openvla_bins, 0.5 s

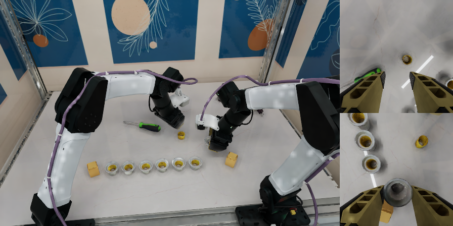R 150 104 823, -37 62 70, 15 -70 70, 47. L 7 36 890, 24 53 81, 72 46 -52, 50. Camera 676, 0 -77 -64

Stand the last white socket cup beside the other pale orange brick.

131 147 122 129 116 119 119 144 129 138 127 132 134 135
